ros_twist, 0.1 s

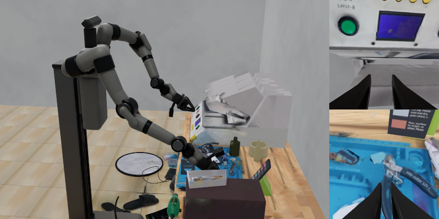R 640 -259 28, 77 10 -63, 13 -99 0, 12. L 485 225 174, 82 9 -57, -12 99 0, 28. Camera 562 -1744 889, -11 93 -34, 99 12 0

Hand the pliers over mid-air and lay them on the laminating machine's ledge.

right_twist: {linear: {x: -0.008, y: -0.011, z: 0.001}, angular: {x: 0.00, y: 0.00, z: 0.00}}
right_gripper: {position: 0.000}
left_twist: {linear: {x: 0.000, y: 0.000, z: 0.000}, angular: {x: 0.00, y: 0.00, z: 0.00}}
left_gripper: {position: 0.028}
